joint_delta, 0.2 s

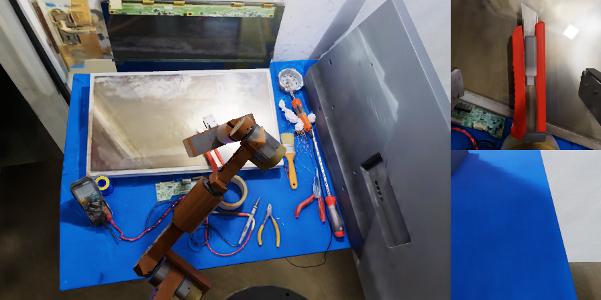R joints 76 -92 -69 -115 23 30 -8, 418 -466 95, 92 -2 -38, -1 -100 2, 84. L joints 31 111 -66 -79 5 115 -60, 551 132 156, 37 9 -92, 25 -97 1, 59. Camera 184 242 977, 37 -16 -92, -19 -98 9

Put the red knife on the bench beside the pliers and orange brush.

L488487517510459502471501
